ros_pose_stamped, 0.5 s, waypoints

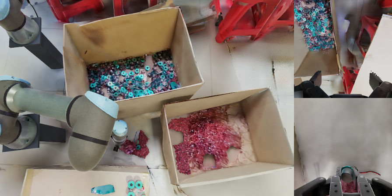R 397 -361 47, -16 -22 -96, 37 89 -26, 24. L 377 318 825, 49 -2 -87, 3 100 0, 88. Camera 571 -405 1304, 3 25 -97, 99 -12 0
right_pose: {position: {x: 0.3974, y: -0.3610, z: 0.0474}, orientation: {x: -0.198, y: -0.971, z: 0.123, w: 0.060}}
right_gripper: {position: 0.0245}
left_pose: {position: {x: 0.3768, y: 0.3183, z: 0.8251}, orientation: {x: 0.013, y: 0.968, z: -0.005, w: 0.251}}
left_gripper: {position: 0.0876}

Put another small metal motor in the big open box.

right_pose: {position: {x: 0.4307, y: -0.3544, z: 0.2434}, orientation: {x: -0.196, y: -0.971, z: 0.126, w: 0.055}}
right_gripper: {position: 0.0001}
